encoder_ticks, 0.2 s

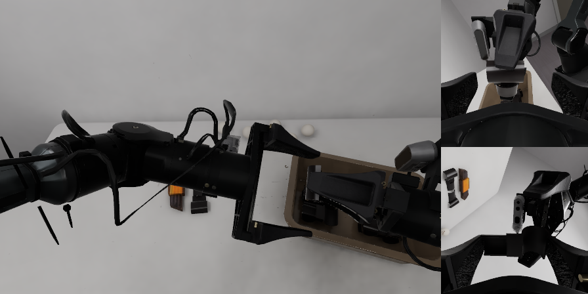R joints 4 50 -21 95 56 -55, 195 -99 300, 47 86 -19, -37 38 84, 80. L joints -33 88 -53 -95 59 -35, 185 -70 307, -12 -97 -23, -88 21 -43, 93. Camera 17 31 586, 66 1 -75, 0 -100 -2
2095,2621,1810,3124,2687,1426,80,1670,3050,1442,966,2722,1654,93

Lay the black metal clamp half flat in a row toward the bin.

2094,2623,1808,3124,2688,1428,69,1672,3044,1426,957,2727,1667,94
